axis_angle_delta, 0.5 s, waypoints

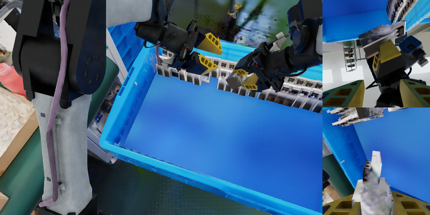R 429 -4 193, 0 70 -72, -34 -67 -66, 24. L 427 63 258, -1 -90 -44, 99 -6 11, 38. Camera 56 14 745, 40 25 -88, 28 -95 -14

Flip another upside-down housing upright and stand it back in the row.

right position: -0.1 0.1 0.0; rotation: 0.00 -0.70 0.71 67.5; gripper: 0.0
left position: 0.2 -0.1 -0.2; rotation: -0.03 -0.90 -0.43 62.7; gripper: 3.8
